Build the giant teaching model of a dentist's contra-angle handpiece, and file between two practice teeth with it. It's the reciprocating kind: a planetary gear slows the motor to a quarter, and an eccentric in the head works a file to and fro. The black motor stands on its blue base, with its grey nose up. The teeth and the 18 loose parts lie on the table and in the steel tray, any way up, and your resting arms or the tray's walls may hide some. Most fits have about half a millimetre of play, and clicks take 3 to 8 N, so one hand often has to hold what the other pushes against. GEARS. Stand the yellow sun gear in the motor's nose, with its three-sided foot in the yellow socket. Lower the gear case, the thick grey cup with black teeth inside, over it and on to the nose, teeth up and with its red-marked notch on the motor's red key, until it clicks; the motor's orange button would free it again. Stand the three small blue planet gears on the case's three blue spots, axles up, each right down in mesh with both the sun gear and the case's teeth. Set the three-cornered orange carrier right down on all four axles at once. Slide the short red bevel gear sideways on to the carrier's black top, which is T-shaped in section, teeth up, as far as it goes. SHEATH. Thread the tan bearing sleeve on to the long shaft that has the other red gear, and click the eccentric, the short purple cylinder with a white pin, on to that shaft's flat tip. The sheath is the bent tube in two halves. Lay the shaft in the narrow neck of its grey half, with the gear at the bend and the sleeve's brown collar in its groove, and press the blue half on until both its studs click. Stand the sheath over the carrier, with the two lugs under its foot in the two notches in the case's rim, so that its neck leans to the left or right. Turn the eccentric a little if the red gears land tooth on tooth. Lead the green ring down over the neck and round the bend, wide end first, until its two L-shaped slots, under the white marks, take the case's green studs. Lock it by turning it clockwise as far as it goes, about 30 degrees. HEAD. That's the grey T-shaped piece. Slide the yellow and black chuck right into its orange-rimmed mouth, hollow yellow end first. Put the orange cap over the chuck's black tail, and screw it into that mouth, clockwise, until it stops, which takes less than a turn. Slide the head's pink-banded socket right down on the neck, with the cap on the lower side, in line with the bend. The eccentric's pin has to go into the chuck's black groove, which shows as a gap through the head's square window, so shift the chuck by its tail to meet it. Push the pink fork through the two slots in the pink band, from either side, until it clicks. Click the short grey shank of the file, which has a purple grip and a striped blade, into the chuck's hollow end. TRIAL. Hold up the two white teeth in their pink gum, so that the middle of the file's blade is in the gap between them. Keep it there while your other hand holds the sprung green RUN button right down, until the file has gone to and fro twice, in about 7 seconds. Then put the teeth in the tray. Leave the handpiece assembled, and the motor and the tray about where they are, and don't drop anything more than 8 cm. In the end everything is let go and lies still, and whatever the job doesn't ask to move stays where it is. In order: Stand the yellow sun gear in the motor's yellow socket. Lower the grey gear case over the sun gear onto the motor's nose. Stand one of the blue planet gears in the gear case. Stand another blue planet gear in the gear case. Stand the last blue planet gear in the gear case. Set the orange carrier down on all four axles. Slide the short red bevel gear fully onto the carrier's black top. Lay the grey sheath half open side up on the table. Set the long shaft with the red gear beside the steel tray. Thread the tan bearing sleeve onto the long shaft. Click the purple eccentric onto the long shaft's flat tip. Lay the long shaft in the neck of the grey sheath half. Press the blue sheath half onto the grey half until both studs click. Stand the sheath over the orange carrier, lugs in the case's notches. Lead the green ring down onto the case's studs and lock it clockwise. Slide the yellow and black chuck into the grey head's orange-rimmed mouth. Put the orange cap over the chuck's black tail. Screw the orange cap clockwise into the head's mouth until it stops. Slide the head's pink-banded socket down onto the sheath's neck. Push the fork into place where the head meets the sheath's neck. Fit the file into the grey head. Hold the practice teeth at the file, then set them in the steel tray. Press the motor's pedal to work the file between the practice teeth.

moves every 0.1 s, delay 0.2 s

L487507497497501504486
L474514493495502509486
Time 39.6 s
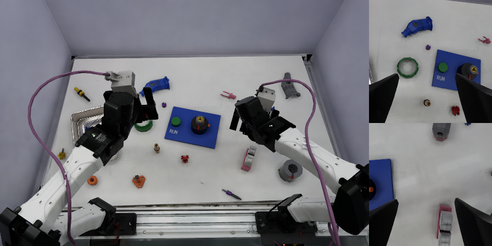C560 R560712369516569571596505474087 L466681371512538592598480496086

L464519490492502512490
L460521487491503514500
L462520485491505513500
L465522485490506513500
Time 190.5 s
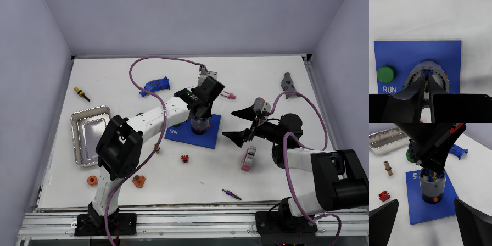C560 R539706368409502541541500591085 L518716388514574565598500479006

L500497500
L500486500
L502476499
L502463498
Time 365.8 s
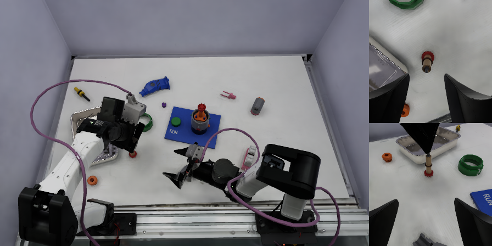C560 R488718335408501539539500592085 L453718353522587544590500456053

L507508518490480492500
L509507523489477490500
L510508523488475490500
L510508521488474490500
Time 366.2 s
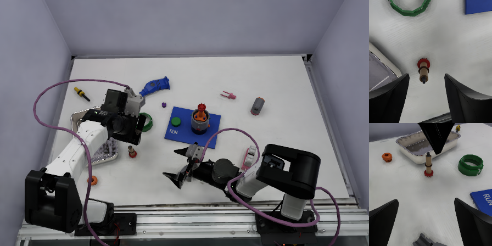C560 R488718335408501539539500592085 L456719359521589540595491470054

L510508520487473490500
L509509520487473490500
L509509520486473490500
L508510519486473491500
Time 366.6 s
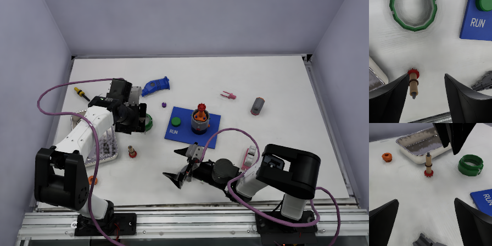C560 R488718335408501539539500592085 L459720366520591536598481494054

L509510518485472491500
L509510518485472492500
L508510518485472492500
L508511517485472493500
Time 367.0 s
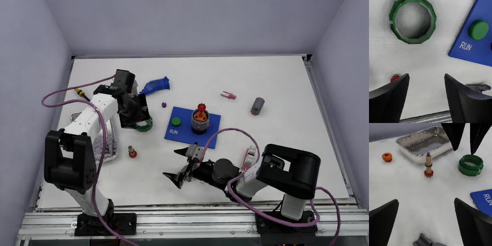C560 R488718335408501539539500592085 L462721374520593532594473521054

L508511516485472493500
L508511516485472494500
L508512517484472494500
L508512517484472494500
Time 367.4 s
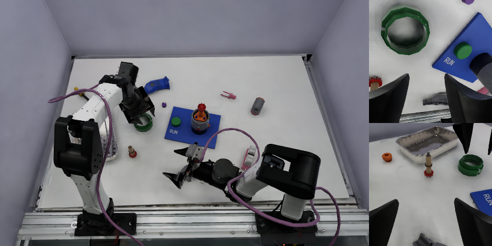C560 R488718335408501539539500592085 L466722382519594527583470547054

L509513515484472495500
L509513514483472495500
L509513514483471496500
L508513515483471496500
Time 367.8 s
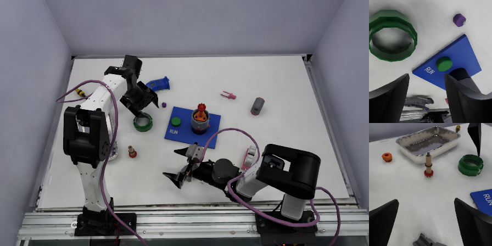C560 R488718335408501539539500592085 L469723390519596522566471569054

L508514513483471497500
L508514512482472498500
L509514512482472498500
L509515510482473499500
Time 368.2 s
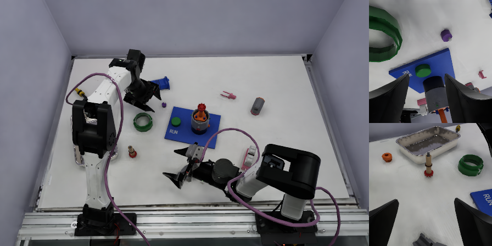C560 R488718335408501539539500592085 L472725398519597517543476587054

L509515505483476499500
L507515498485483500500
L506514495486486500500
L506513494487488501500
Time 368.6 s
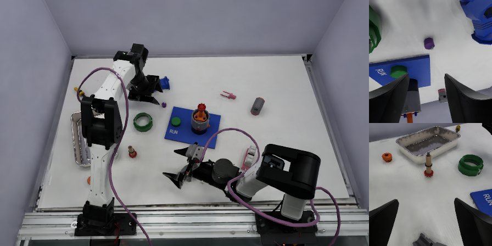C560 R488718335408501539539500592085 L474726407518597513519483597054

L505512495488490501500
L505514495489491501500
L505514494489491502500
L504514492489493502500
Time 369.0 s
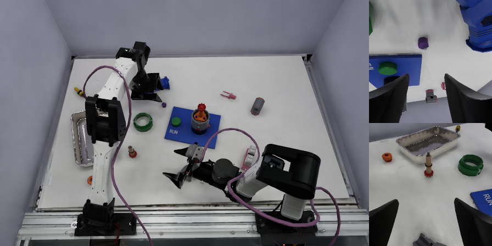C560 R488718335408501539539500592085 L475726409518598510506488599054

L505514492490494502500
L504514491490495502500
L503514489491496502500
L502513489492498502500
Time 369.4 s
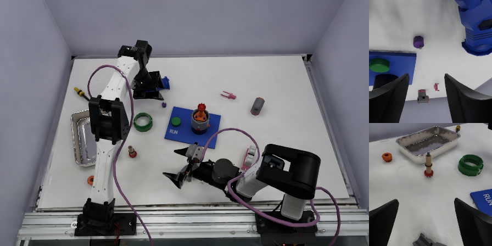C560 R488718335408501539539500592085 L476726411518598508499492600054

L501514487492499502500
L501513488493500502500
L502513489493501502500
L502513489493501502500
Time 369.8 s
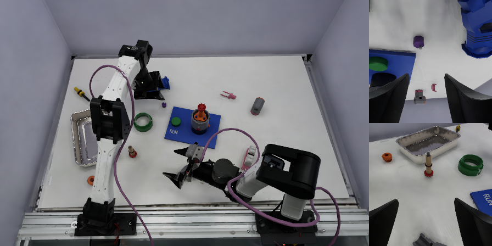C560 R488718335408501539539500592085 L477726412518598507495494600054

L502512490494501502500
L500508492496501501500
L499503495
L498502497
